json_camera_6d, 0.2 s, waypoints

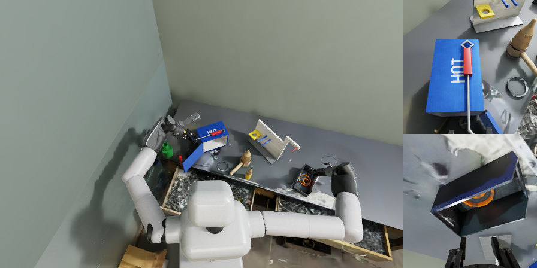R 676 235 1281, -15 18 97, -92 34 -20, 40. L -46 23 1366, 54 29 79, 35 77 -53, 53. Camera 1340, -2 -56 -83
{"right": {"position": [0.676, 0.235, 1.281], "rotation": [0.369, 0.922, -0.115, -0.918, 0.341, -0.203], "gripper": 0.040}, "left": {"position": [-0.046, 0.023, 1.366], "rotation": [0.761, -0.565, -0.320, 0.353, 0.774, -0.526], "gripper": 0.053}}

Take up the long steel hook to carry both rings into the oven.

{"right": {"position": [0.676, 0.235, 1.281], "rotation": [0.368, 0.923, -0.114, -0.918, 0.341, -0.202], "gripper": 0.040}, "left": {"position": [-0.039, 0.027, 1.376], "rotation": [0.761, -0.564, -0.320, 0.352, 0.774, -0.526], "gripper": 0.026}}
